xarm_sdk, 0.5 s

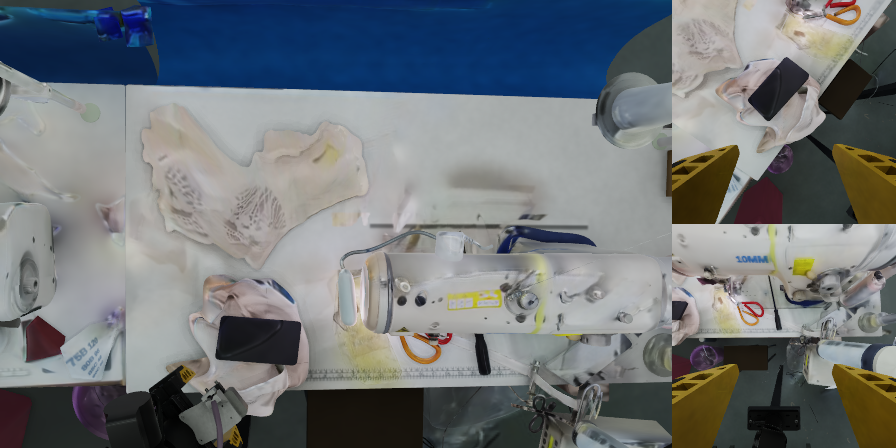R 274 -278 304, 48 0 -88, 0 -100 0, 94. L 366 240 186, 21 -37 -90, -79 -61 7, 94. Camera 677 148 1107, -4 -11 -99, 1 -99 11
right.set_servo_cartesian([274.4, -277.6, 304.3, 179.9, -28.9, -0.1])
right.set_gripper_position(850)
left.set_servo_cartesian([366.0, 240.4, 186.2, 175.5, -25.0, -50.3])
left.set_gripper_position(850)

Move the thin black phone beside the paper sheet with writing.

left.set_servo_cartesian([409.7, 217.2, 153.0, 177.1, -27.8, -77.6])
